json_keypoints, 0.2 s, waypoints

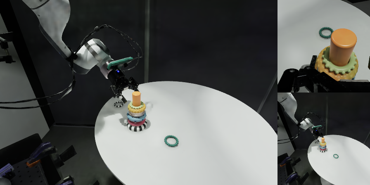R 571 -43 151, 3 -82 -58, -100 -4 1, 87. Camera 193 -485 512, 60 64 -49, 72 -69 -2
{"arm": {"points": [567.6, 55.4, 219.7, 624.7, -40.5, 150.2, 517.4, -44.8, 150.9]}}

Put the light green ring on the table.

{"arm": {"points": [568.5, 45.8, 213.3, 625.9, -50.1, 144.0, 518.4, -54.3, 144.3]}}
